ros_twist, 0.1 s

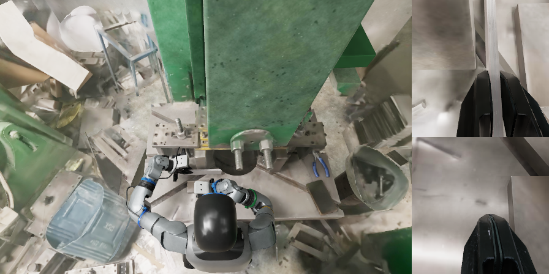R 184 71 35, -1 71 -70, 100 -1 -2, 0. L 293 101 49, -1 -76 -65, -100 0 1, 7. Camera -84 21 1053, 48 1 -88, -3 -100 -2

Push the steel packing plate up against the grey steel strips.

right_twist: {linear: {x: 0.001, y: -0.001, z: -0.007}, angular: {x: 0.00, y: 0.00, z: 0.00}}
right_gripper: {position: 0.000}
left_twist: {linear: {x: 0.011, y: -0.004, z: -0.004}, angular: {x: 0.00, y: 0.00, z: 0.00}}
left_gripper: {position: 0.000}
